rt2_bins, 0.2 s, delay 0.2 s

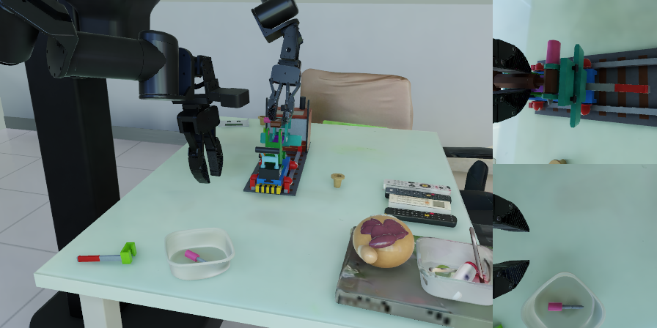R 296 -212 145, 14 3 -99, -24 -97 -6, 37. L 376 142 179, -7 -34 -94, 99 4 -9, 19. Camera 648 -1114 556, -26 89 -37, 96 28 0

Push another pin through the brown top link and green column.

0 127 107 127 130 135 125 163 128 128 128 128 128 128 255
